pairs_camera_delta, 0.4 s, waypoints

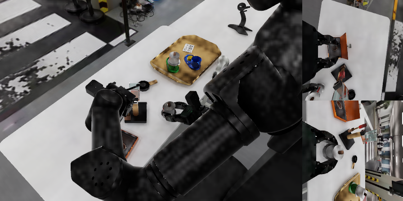R 88 47 1059, -66 -13 74, 64 -60 48, 56. L -156 103 894, -22 47 85, 53 -68 51, 42. Camera 918, 0 -62 -79

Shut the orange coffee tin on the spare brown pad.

R: position x=+0 y=+0 z=+0 rotation rx=+0.0 ry=+0.1 rz=+0.0 grip=-41 | L: position x=-25 y=+6 z=-10 rotation rx=-0.7 ry=-3.0 rz=-4.3 grip=+1
